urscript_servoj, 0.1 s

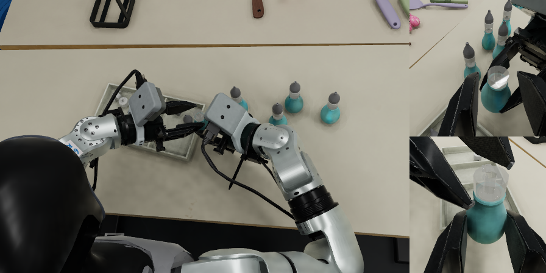R joints -22 -44 9 -19 32 30 45, 283 -72 87, 41 83 -37, 89 -45 -1, 28. L joints -46 22 -22 -29 -25 61 -28, 282 -61 130, 35 -86 -38, -93 -38 1, 33. Camera -8 -203 742, 37 18 -91, 4 -98 -18
servoj([-0.3797, -0.7739, 0.1564, -0.3274, 0.5561, 0.5178, 0.7881]) # right
rq_move(168) # right
servoj([-0.8007, 0.3790, -0.3835, -0.5099, -0.4313, 1.0733, -0.4882]) # left
rq_move(154) # left

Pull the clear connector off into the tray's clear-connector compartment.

rq_move(255) # right
servoj([-0.8281, 0.3468, -0.4129, -0.4720, -0.4163, 1.0789, -0.4705]) # left
rq_move(153) # left
